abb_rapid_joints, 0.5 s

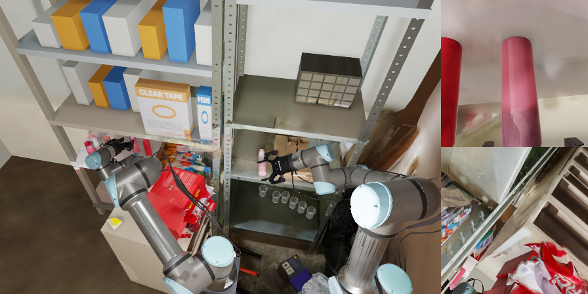R joints 109 -77 121 -159 -42 -94, 411 184 184, 3 79 -61, -82 -33 -47, 76. L joints 140 -20 60 -179 -140 34, 634 943 17, 90 -12 -43, 13 99 0, 59. Camera -478 212 1297, 67 12 -74, 17 -98 0
T_ROB_R: MoveAbsJ [109.0,-76.8,120.5,-158.7,-42.3,-94.3], vmax, fine, tool0;
T_ROB_R: g_MoveTo 76.4;
T_ROB_L: MoveAbsJ [139.5,-20.0,59.7,-178.5,-139.6,33.7], vmax, fine, tool0;
T_ROB_L: g_MoveTo 59.3;

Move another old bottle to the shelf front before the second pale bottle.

T_ROB_L: MoveAbsJ [139.1,-19.3,58.9,-177.9,-140.2,34.4], vmax, fine, tool0;
T_ROB_L: g_MoveTo 60.1;
